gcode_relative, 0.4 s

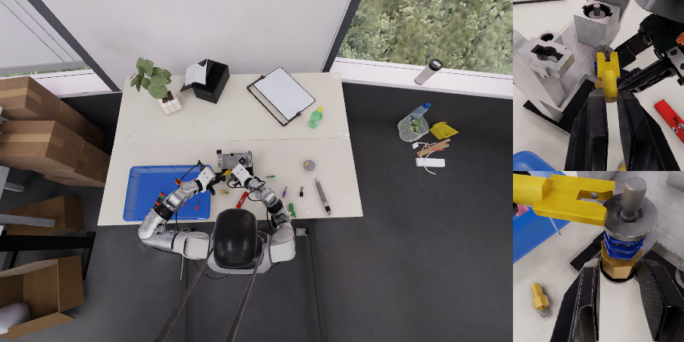R 310 51 85, 54 63 -57, 76 -65 -1, 26. L 281 96 140, 51 -70 -50, -81 -58 -1, 9. Camera 19 -43 1053, 30 0 -95, 3 -100 1

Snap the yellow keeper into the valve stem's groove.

T1 G91 G1 X0.0 Y0.0 Z0.0 A0.0 B0.0 C0.0 S12.3
T2 G91 G1 X-1.6 Y-2.7 Z0.6 A-0.9 B0.5 C-0.3 S0.0
